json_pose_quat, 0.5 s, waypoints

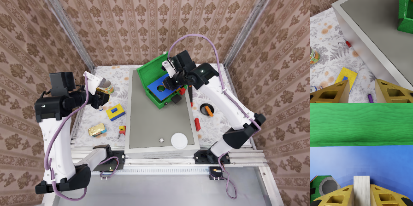R 325 -47 308, 48 41 -77, 64 -77 -1, 16. L 232 250 344, 63 -40 -67, -54 -84 0, 27. Camera -108 3 845, 50 3 -87, 0 -100 -3
{"right": {"position": [0.325, -0.047, 0.308], "rotation": [0.117, -0.887, -0.317, -0.315], "gripper": 0.016}, "left": {"position": [0.232, 0.250, 0.344], "rotation": [0.115, 0.876, -0.256, 0.391], "gripper": 0.027}}

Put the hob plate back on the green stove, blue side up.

{"right": {"position": [0.325, -0.045, 0.290], "rotation": [0.116, -0.889, -0.312, -0.314], "gripper": 0.000}, "left": {"rotation": [0.116, 0.877, -0.255, 0.391], "gripper": 0.028}}
